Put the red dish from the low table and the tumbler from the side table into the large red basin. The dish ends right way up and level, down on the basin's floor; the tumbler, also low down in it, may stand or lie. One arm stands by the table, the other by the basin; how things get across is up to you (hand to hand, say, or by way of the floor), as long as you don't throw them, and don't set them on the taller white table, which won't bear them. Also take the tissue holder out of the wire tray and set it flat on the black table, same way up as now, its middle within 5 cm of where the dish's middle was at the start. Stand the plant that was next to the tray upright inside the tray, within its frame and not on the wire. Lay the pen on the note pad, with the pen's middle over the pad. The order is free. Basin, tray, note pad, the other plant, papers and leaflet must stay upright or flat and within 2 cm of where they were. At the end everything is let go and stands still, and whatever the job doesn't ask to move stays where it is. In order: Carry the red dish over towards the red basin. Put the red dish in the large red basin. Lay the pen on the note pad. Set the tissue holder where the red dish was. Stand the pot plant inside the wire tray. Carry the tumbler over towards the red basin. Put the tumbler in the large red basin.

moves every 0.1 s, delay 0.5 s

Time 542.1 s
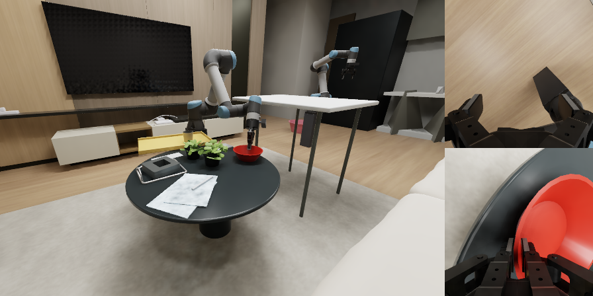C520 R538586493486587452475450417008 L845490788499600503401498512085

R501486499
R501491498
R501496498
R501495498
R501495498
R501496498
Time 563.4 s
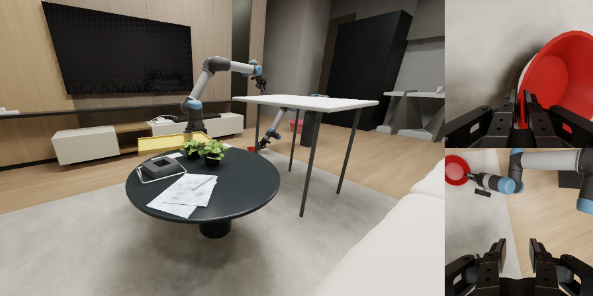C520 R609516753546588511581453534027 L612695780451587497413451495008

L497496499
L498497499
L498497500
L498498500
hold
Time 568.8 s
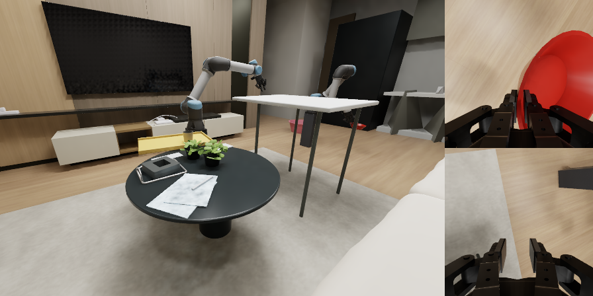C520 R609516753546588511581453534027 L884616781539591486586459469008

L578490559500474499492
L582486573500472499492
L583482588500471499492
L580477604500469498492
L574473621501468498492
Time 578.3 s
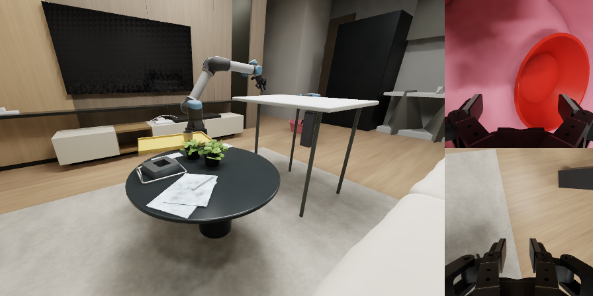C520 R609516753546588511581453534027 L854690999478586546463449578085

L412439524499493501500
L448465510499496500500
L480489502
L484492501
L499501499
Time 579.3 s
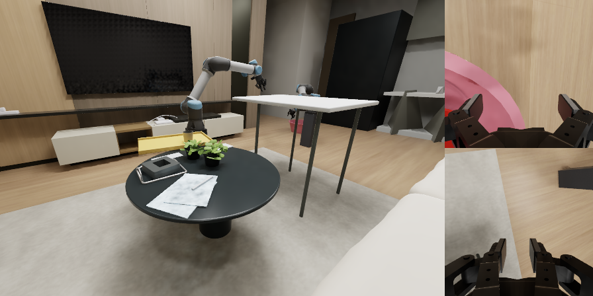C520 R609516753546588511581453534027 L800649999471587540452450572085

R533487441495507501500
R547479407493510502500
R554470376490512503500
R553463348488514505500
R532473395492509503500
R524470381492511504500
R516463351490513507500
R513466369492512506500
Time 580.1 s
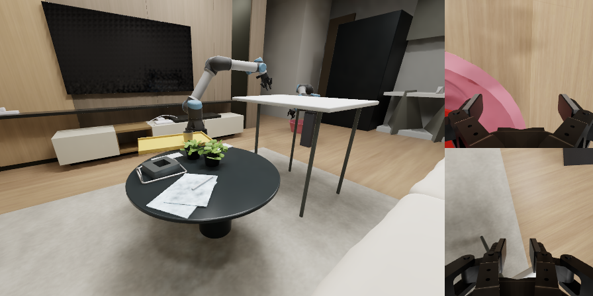C520 R622512729545589501585457530027 L800649999471587540452450572085

R498465364492512507500
R480459341491514509500
R481463360492512508500
R465463365494512510500
R444458353494514512500
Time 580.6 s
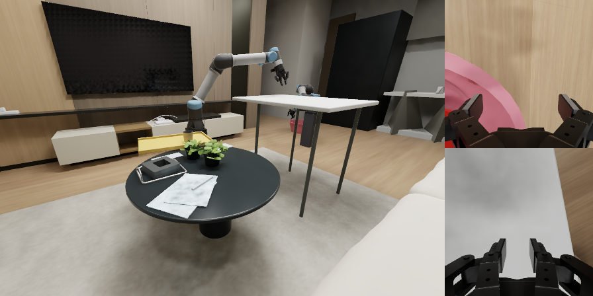C520 R637499666534592478594469518027 L800649999471587540452450572085

R450462371495512510500
R436463384496512510500
R418460381497513513500
R427465397497511511500
R424467415499510510500
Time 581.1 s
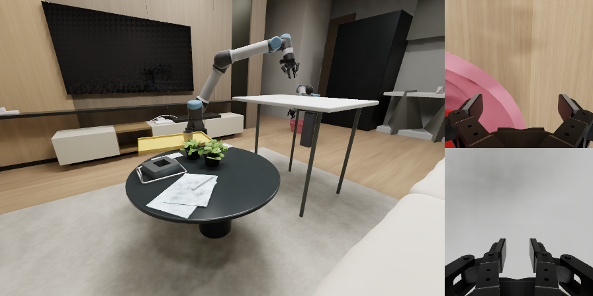C520 R628485605515592464599485502027 L800649999471587540452450572085

R412465419500511511500
R423469430500510509500
R427473447501508508500
R425473454501508508500
R409468447502510510500
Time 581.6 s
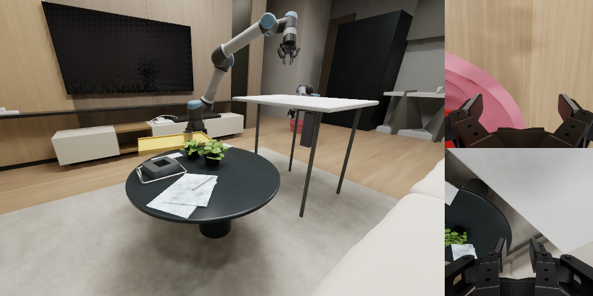C520 R597469550490590458598503483027 L800649999471587540452450572085

R432476466501507507500
R457484482501504504500
R480492493
R494496499
R499498501
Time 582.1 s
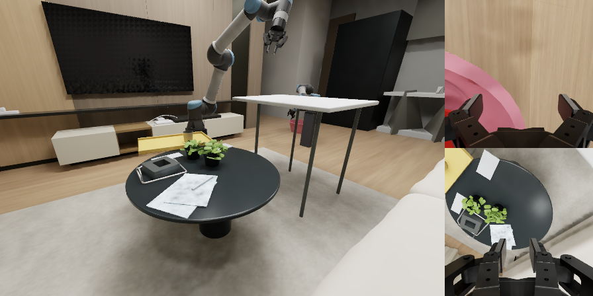C520 R560457521470588463593519468027 L800649999471587540452450572085

R499497501
R499498501
R499497501
hold
hold
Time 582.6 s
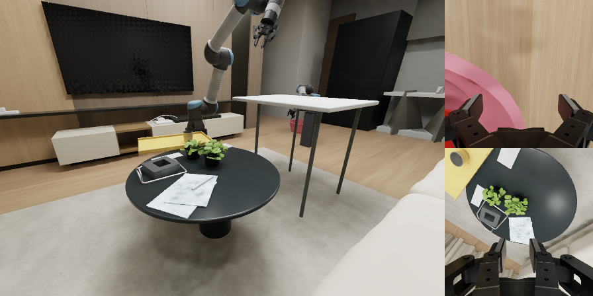C520 R546452513463587466590524464027 L800649999471587540452450572085

hold
hold
R501509490501501499500
R502533461505503498500
R499568419509506495500
R489604378512509492500
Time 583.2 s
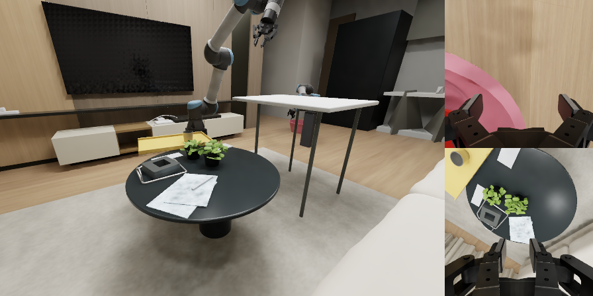C520 R546452514463587466590524464027 L800649999471587540452450572085

R488576412508506494500
R472594399509507492500
R450622381511509489500
R453608395509508491500
R437613403508508490500
R416628402507508487500
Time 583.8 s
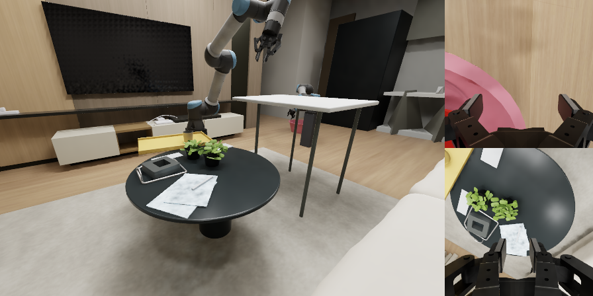C520 R544476484467592478589521459027 L800649999471587540452450572085

R424613416506507488500
R422604435504506489500
R417603445503506489500
R427589454503506491500
R445564473501504493500
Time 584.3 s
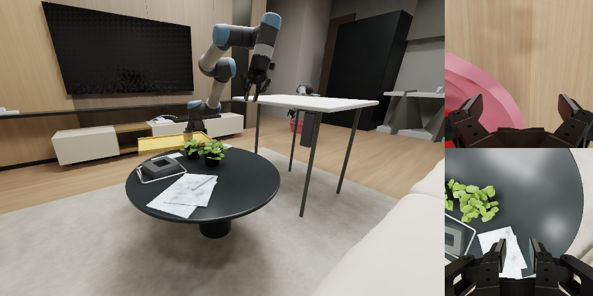C520 R523522439480598493586514451027 L800649999471587540452450572085

R464543484501503496500
R470536487501502496500
R492511497
R499503500
R499503500
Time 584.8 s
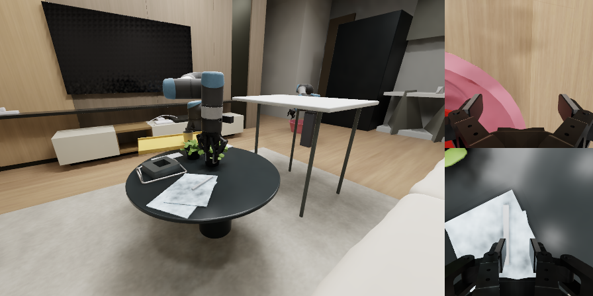C520 R488568410496600500582503443027 L800649999471587540452450572085

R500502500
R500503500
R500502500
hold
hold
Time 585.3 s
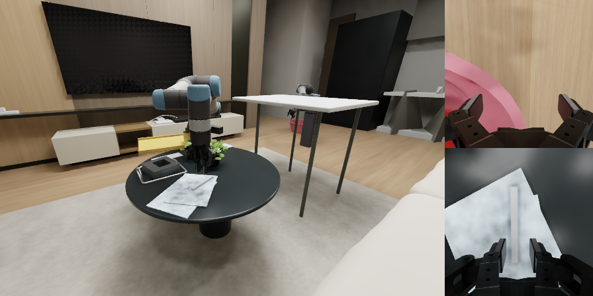C520 R480577407500600500581500442027 L800649999471587540452450572085

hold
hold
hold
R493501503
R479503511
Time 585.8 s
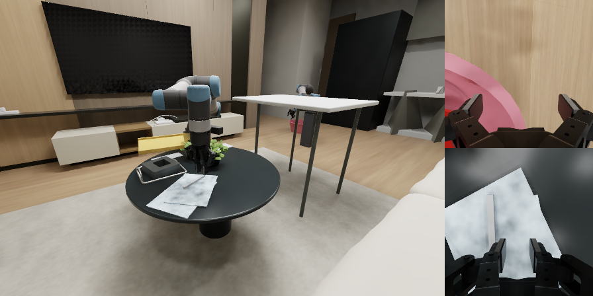C520 R480578407500600501581500442027 L800649999471587540452450572085

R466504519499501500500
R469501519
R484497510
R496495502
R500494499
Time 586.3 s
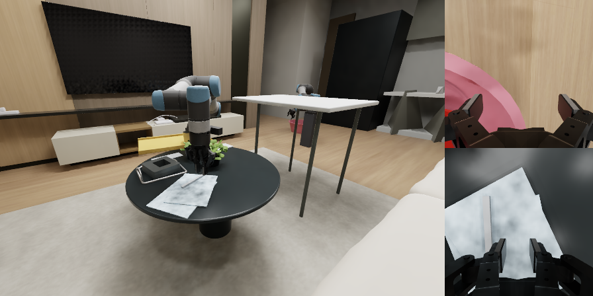C520 R478579408500600501581500442027 L800649999471587540452450572085

R500495500
R500495500
R500496500
R500498500
hold
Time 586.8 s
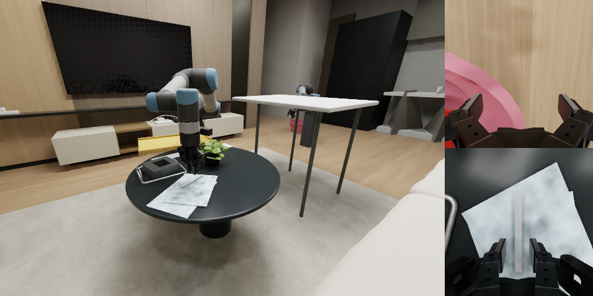C520 R469581413500600500581500441027 L800649999471587540452450572085

hold
hold
hold
hold
R500511500
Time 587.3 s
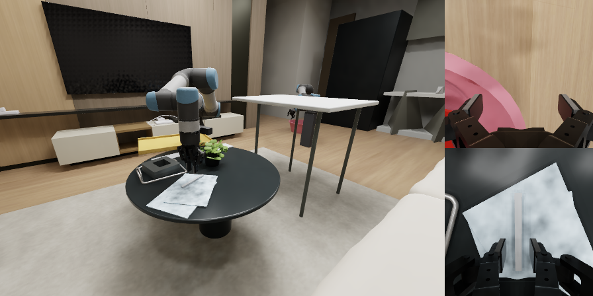C520 R469580413500600500581500441027 L800649999471587540452450572085

R500532499
R500542500
R500531500
R500513501
R500506501
R500506501
R500506501
R500505501
R500504501
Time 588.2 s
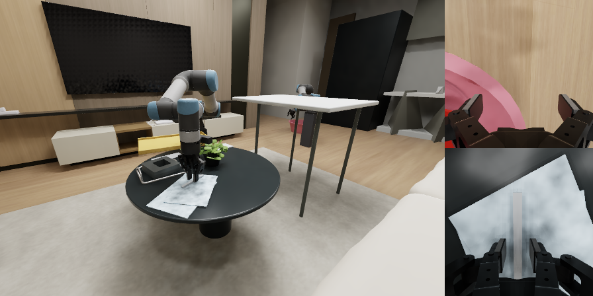C520 R469589413500600499581499441027 L800649999471587540452450572085

R500503501
R500502501
hold
hold
hold
R500501500500500500473
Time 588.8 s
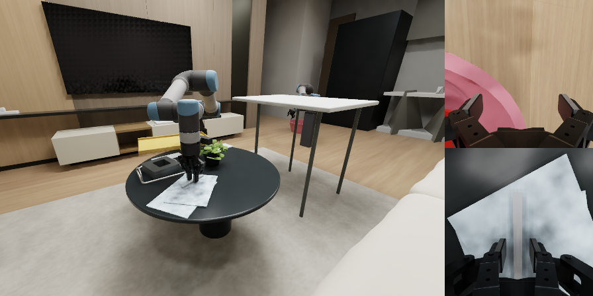C520 R469590413500600500581500441027 L800649999471587540452450572085

R500501500500500500473
R500500500500500500475
R500500500500500500490
R500500500500500500491
R500500500500500500491
hold
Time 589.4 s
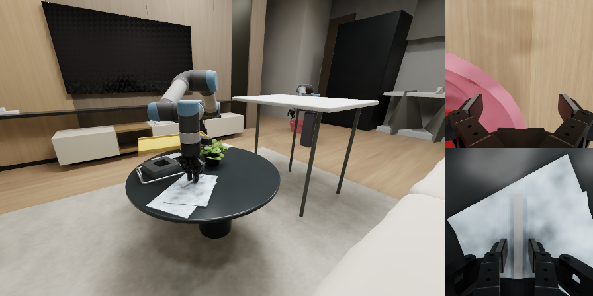C520 R469590413500600500581500441017 L800649999471587540452450572085

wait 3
R500494500
R500488500
R500483500
R500479499
R500483498
R500488498
R500493498
R500493498
R500493498
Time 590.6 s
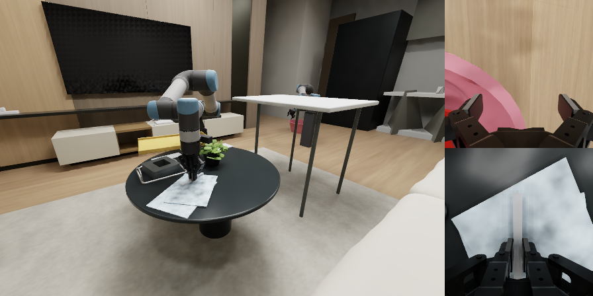C520 R469588413500600501581500441009 L800649999471587540452450572085

R500493498
R500496499
R500497499
R500498500
hold
hold
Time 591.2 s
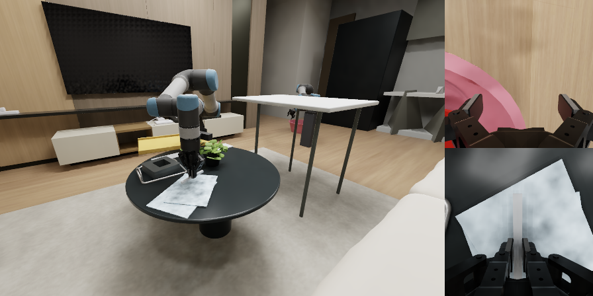C520 R469586413500600500581500441009 L800649999471587540452450572085

hold
hold
R503493504500502500491
R509475517500507500491
R516450536500514500491
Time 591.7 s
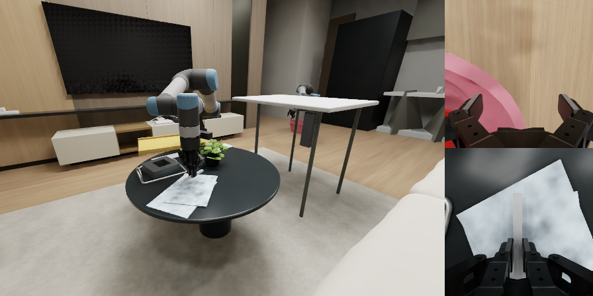C520 R469585413500600500581500441009 L800649999471587540452450572085

R523430558500520500491
R527421576500524500491
R528423589500526500491
R525432594500525500491
R520446591501523500491
R515462577501519500491
R509478551500513500491
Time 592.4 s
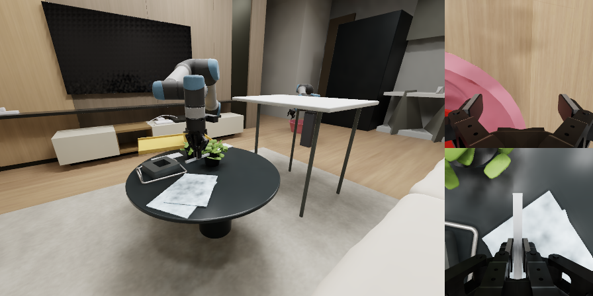C520 R475566428500600500568500427009 L800649999471587540452450572085

R505492523500505500491
R502499506
R501502501
R501502501
R501502501
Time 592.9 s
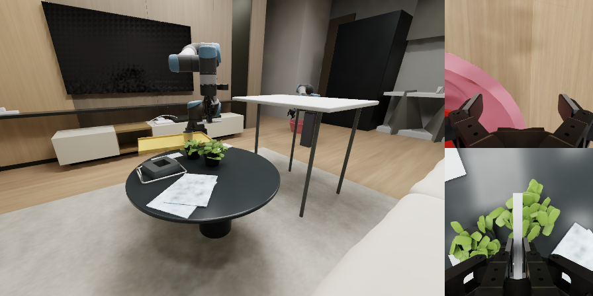C520 R484540464500600500540500408009 L800649999471587540452450572085

R501502500
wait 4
R501506503
R506518510500502500491
R513536521500504500491
R519551534500505500491
R522562547500505500491
R522567559499506500491
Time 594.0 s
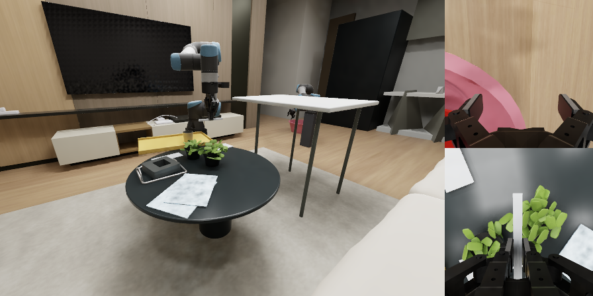C520 R485538470500600500536500407009 L800649999471587540452450572085

R521567567499507500491
R518562572499507500491
R514554572499506500491
R509544567499505500491
R505532554499504500491
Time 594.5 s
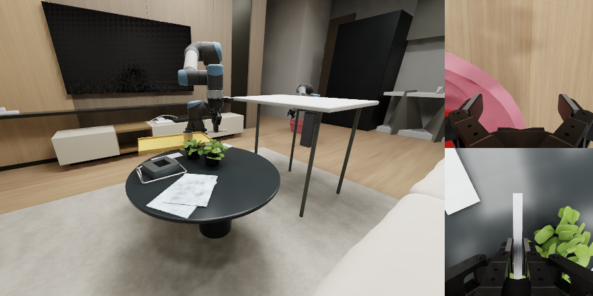C520 R492560484500600501530501405009 L800649999471587540452450572085

R502518534
R501506514
R500500502
R500498499
hold
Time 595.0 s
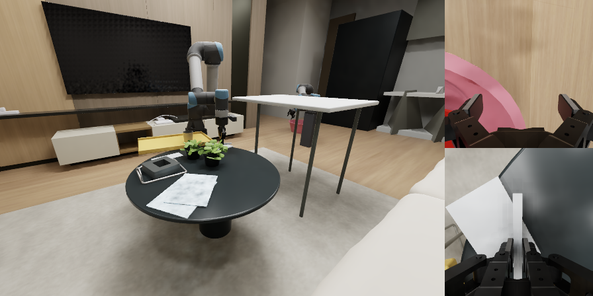C520 R499586516500600501521501402009 L800649999471587540452450572085

hold
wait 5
R500499500500501500518
R500499500500501500518
R500493500500500500518
R500488500500500500507
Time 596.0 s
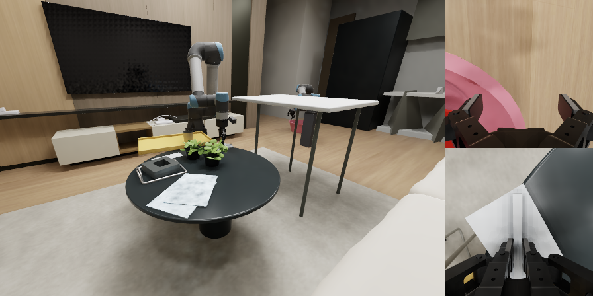C520 R499589522500600500519500402009 L800649999471587540452450572085

R500486500
R500490499500500500525
R500493499500500500525
R500496499500500500523
R500498499500500500510
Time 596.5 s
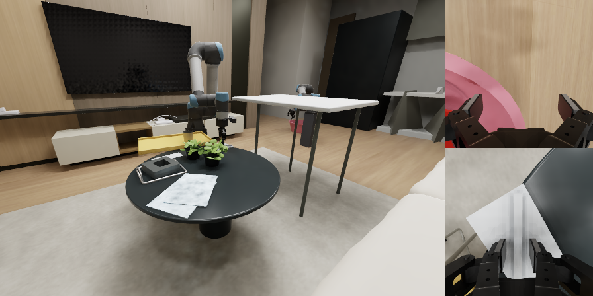C520 R499589522500600500519500402027 L800649999471587540452450572085

hold
hold
R497495492500503500500
R486483472500510500500
R470466446500520500500
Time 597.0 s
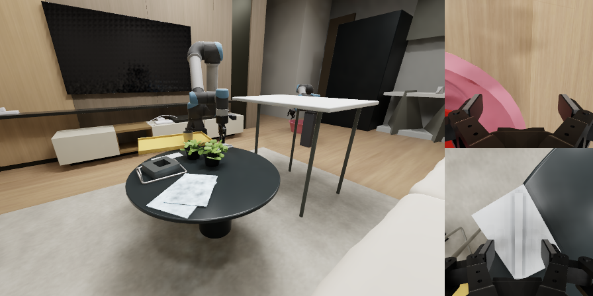C520 R499584522500600500519500402052 L800649999471587540452450572085

R453449427500528500500
R439438421500533500500
R429433427501534500500
R428435439501532500500
R437445456501526500500
R458464474500518500500
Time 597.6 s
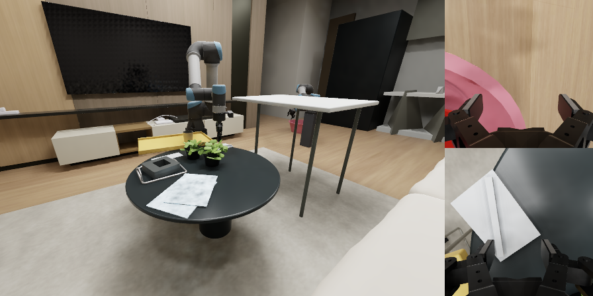C520 R492576509500600500503500400052 L800649999471587540452450572085

R480485490500508500500
R495499498
hold
hold
hold
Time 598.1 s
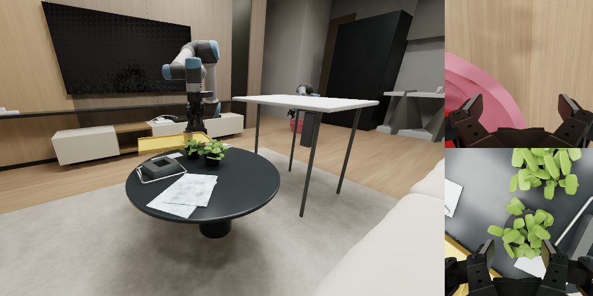C520 R463547481500600500457500410052 L800649999471587540452450572085

hold
R493509490500503500500
R477530466500509500500
R456558439500515500500
R441579427501519500500
R440583436501519500500
R455563458500514500500
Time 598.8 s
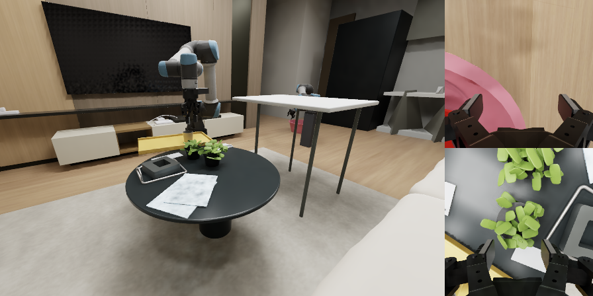C520 R460545480500600500453500412052 L800649999471587540452450572085

R478532481500507500500
R494508495
hold
hold
hold
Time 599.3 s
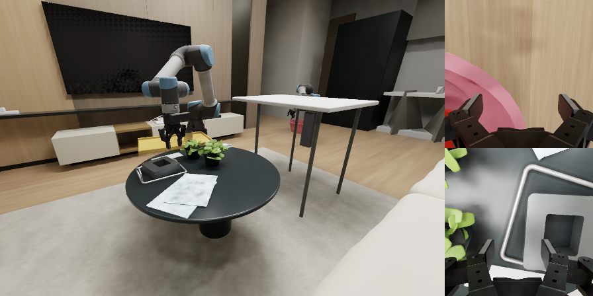C520 R440573454500600501433500425052 L800649999471587540452450572085

R500513500
R500535501
R500543502
R500529502
R500509502
R500502501
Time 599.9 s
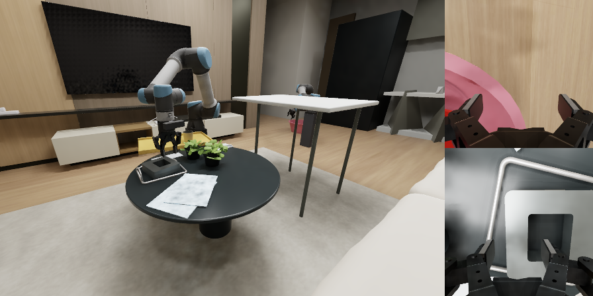C520 R436578451500600500431500428052 L800649999471587540452450572085

hold
hold
hold
hold
R500500501500500500460
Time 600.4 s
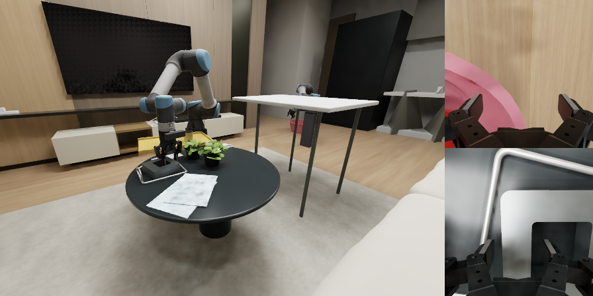C520 R436589452500600500431500428052 L800649999471587540452450572085

R500500501500500500460
R500500500500500500460
R500499500499500500466
R500499500500500500470
R500499500500500500470
R500499499500500500470
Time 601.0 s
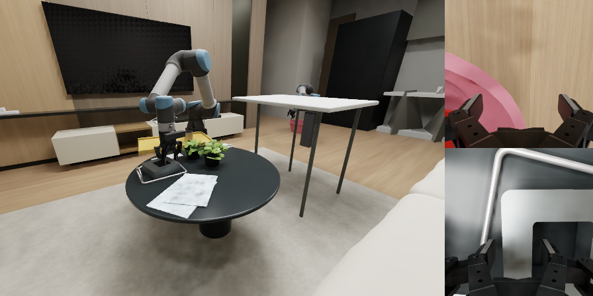C520 R436590452500600501431500428042 L800649999471587540452450572085

hold
hold
hold
hold
R500494500
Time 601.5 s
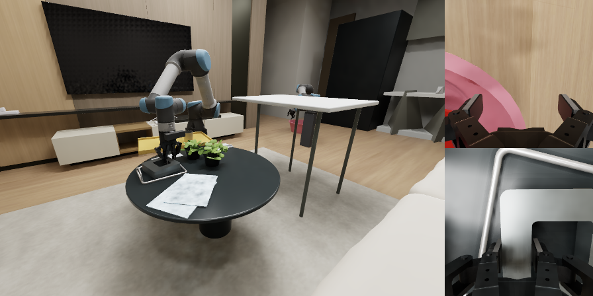C520 R436589452500600501431500428030 L800649999471587540452450572085

R500488500
R500483500
R500481499
R500486499
R500492499
R500497499
R500497499
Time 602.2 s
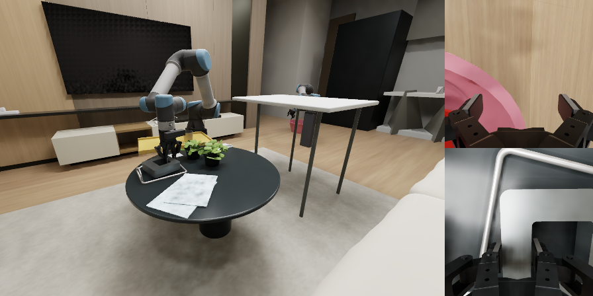C520 R436588452500600501431500428030 L800649999471587540452450572085

R500497499
R500497499
R500498499
hold
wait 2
R510492496500497500490
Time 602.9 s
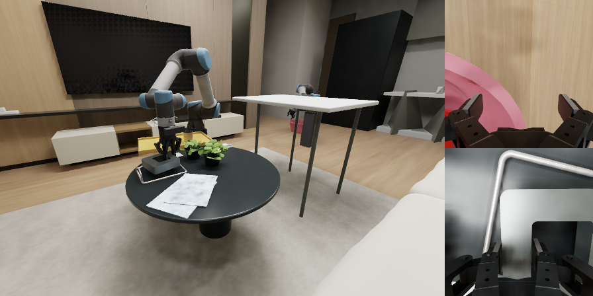C520 R436584452500600500431500428030 L800649999471587540452450572085

R537473488500490500490
R576447481500481500490
R611423483500474500490
R633407494500470500490
R589437501500480500490
R589436512500480500490
R591433523500479500490
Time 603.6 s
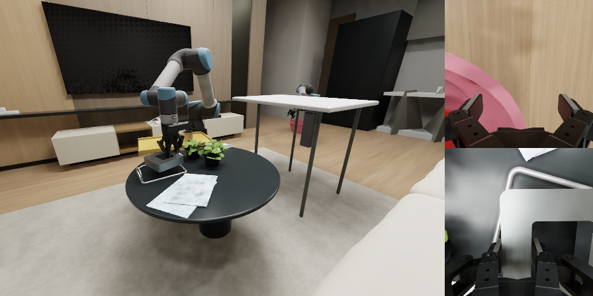C520 R440581450500600500433500425030 L800649999471587540452450572085

R579441521500482500490
R558456522500486500490
R538471517500491500490
R532477514500492500490
R507495504
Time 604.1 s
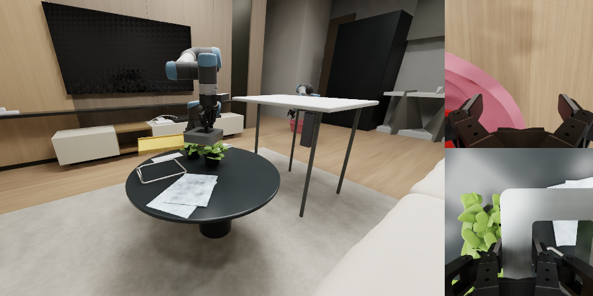C520 R491545449500600500468500405030 L800649999471587540452450572085

hold
hold
hold
R503509502500498500490
R509529506500493500490
